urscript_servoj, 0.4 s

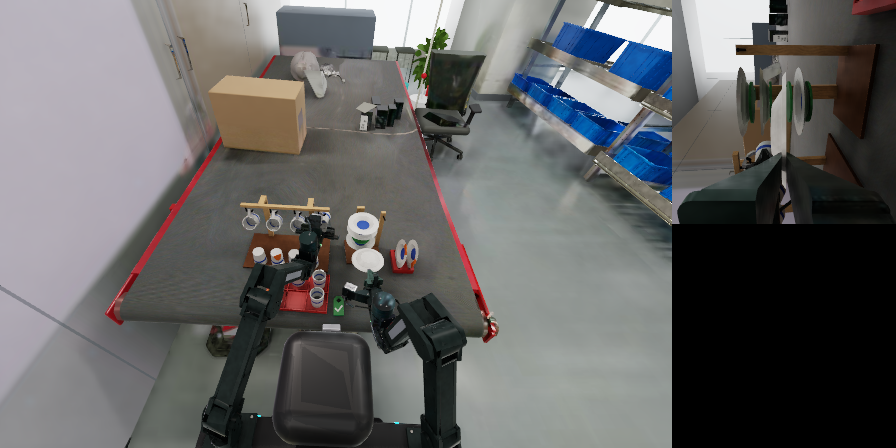R joints 23 116 38 77 16 -90, 456 -104 150, 99 14 -9, -9 -2 -100, 4. L joints -19 147 100 47 -8 0, 671 82 169, 99 -15 -2, 15 99 -4, 56. Camera -72 11 930, 69 1 -72, 6 -100 3
servoj([0.4045, 2.0327, 0.6578, 1.3357, 0.2811, -1.5653]) # right
rq_move(245) # right
servoj([-0.3402, 2.5585, 1.7454, 0.8192, -0.1311, -0.0077]) # left
rq_move(92) # left

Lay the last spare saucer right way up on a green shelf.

rq_move(255) # right
servoj([-0.3586, 2.4975, 1.7224, 0.6842, -0.1796, -0.0145]) # left
rq_move(139) # left
